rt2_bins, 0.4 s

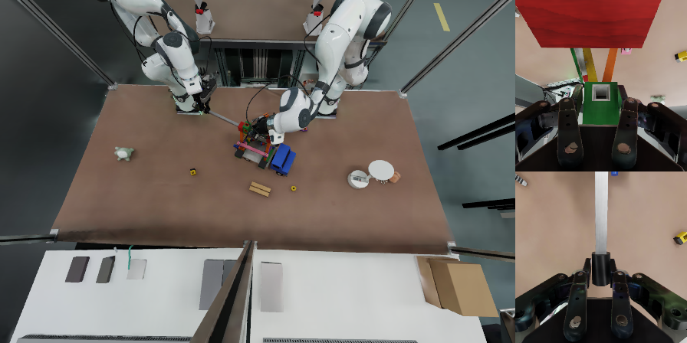R 266 -275 295, 8 6 -100, 91 -42 4, 24. L 387 -21 281, -29 -62 -73, 91 -42 -1, 40. Camera 877 25 1053, -31 0 -95, -2 100 0

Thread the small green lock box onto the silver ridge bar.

0 128 128 128 128 128 128 255 128 128 128 129 128 128 255
